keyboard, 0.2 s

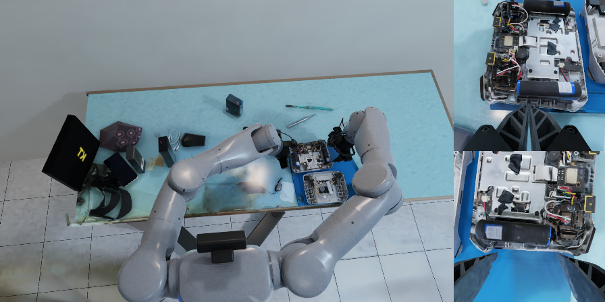R 417 1186 476, -20 98 -4, -20 0 98, 66. L 243 1190 461, 52 85 8, 15 0 -99, 0. Camera 1219, 0 93 38, 100 1 0

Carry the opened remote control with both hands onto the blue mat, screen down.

R> a1 f7 s2 q1 L> a1 f6 s4 q1
